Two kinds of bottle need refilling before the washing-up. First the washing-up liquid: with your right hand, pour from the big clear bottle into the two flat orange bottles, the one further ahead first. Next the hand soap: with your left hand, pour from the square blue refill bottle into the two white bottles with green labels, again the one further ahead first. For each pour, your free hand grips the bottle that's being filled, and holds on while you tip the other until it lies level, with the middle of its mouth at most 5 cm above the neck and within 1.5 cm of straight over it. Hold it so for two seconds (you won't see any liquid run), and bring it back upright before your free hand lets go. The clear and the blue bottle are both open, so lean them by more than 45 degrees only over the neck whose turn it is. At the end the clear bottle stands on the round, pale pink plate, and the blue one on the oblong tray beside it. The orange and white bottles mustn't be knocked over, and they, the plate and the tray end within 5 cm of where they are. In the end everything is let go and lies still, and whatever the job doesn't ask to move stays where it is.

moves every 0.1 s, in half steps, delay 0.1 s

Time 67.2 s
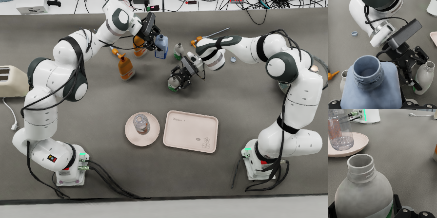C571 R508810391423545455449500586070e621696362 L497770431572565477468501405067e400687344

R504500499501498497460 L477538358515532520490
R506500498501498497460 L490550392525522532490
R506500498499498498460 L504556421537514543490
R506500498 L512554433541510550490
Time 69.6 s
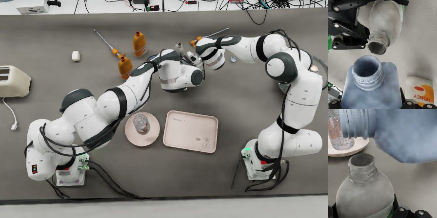C571 R508810391424545454449501586067e621696362 L499784405462576552438521424067e431689307

L483488514506502513490
L483488512506504513490
L488492508503504510490
L492496502502502508490
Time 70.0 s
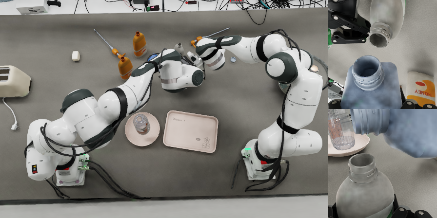C571 R508810390424545454448501586067e621695361 L497782407460574554437521425067e431690307

L496500501
hold
hold
hold
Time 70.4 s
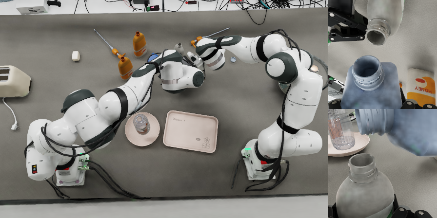C571 R508810390424545454448501586067e621695361 L497782407458572555436520425067e432690307

hold
hold
hold
hold
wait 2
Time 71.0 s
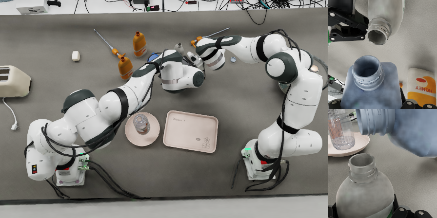C571 R508810390424545454448501586067e621695361 L497782407458572555436520426067e432691307

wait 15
L499502498497500497490
L499504498494500494490
L501510497486500482490
L503518495476500470490
L502522493465500457490
L498524486455500447490
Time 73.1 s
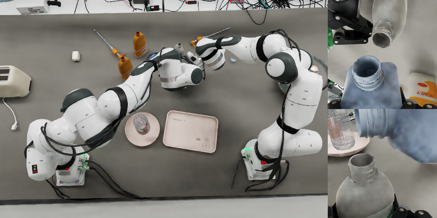C571 R508810390424545454449501586067e621695361 L498783408463577552437520425067e430689308

L496520480452500442490
L496512474449500441490
L498506469451500440490
L504502467453500440490
